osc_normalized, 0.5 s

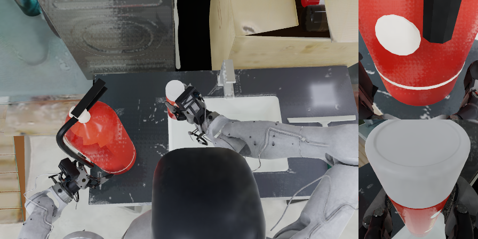R 484 28 190, 68 70 -21, 72 -70 0, 64. L 306 280 70, 65 -76 -1, -76 -65 0, 116. Camera 72 25 1163, 32 -1 -95, -4 -100 0

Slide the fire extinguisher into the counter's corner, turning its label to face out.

[-0.210, -0.679, 0.016, -0.005, -0.011, -0.232, 0.62, 0.090, -0.063, 0.022, -0.006, -0.005, 0.061, -0.93]
